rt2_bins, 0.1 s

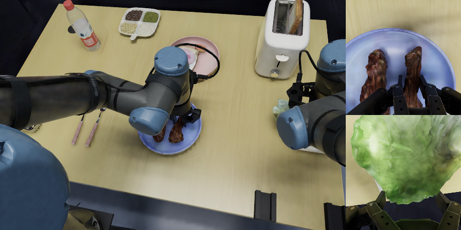R 429 -320 51, -4 -29 -95, 98 -17 1, 84. L 394 110 26, 0 0 -100, -5 -100 0, 31. Camera 64 0 750, 43 17 -89, 19 -98 -9

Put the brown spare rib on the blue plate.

0 128 128 128 128 128 128 33 128 128 129 127 128 128 127
